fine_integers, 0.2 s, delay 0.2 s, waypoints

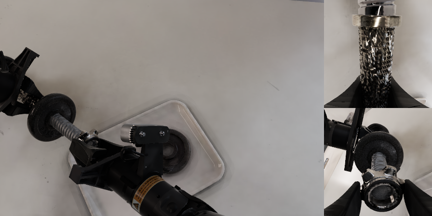R 297 123 120, 54 79 -29, 40 -54 -74, 46. L 396 262 63, 16 -42 -90, 82 -45 35, 23. Camera 92 -18 647, 48 5 -88, 11 -99 0
29653,12321,11966,-19589,-886,-8812,4566,39632,26190,6289,23426,13097,-901,2268

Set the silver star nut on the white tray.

29347,12208,12022,-18611,-11566,-15272,3372,39586,26205,6338,23518,13007,-886,0
